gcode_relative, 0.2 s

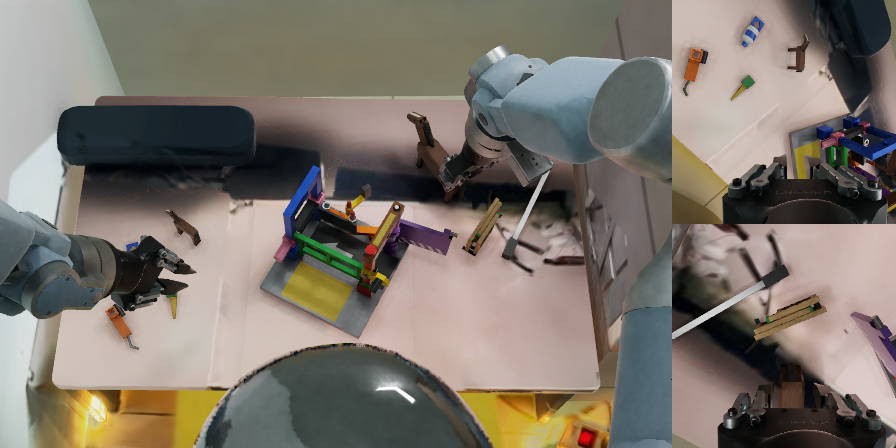R 604 -250 67, 16 8 -98, -44 90 0, 43. L 447 155 174, 25 -44 -86, 64 -59 48, 20. Camera 5 8 1215, 43 -5 -90, -11 -99 0

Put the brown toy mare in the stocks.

T1 G91 G1 X0.2 Y0.0 Z-2.9 A0.0 B0.0 C0.0 S43.7
T2 G91 G1 X0.0 Y0.0 Z0.0 A0.0 B0.0 C0.0 S21.8
